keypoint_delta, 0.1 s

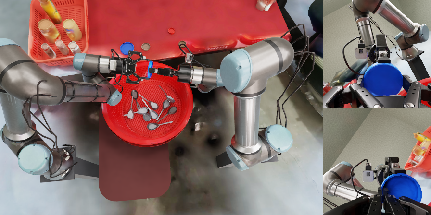R -49 842 476, -99 -8 8, -3 86 51, 4. L -59 869 496, 99 15 -5, -12 50 -86, 75. Camera 1116, -1 94 34, 100 1 0

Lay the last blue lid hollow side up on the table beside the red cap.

R508500500500504503500496498 L491499498500506494500495515
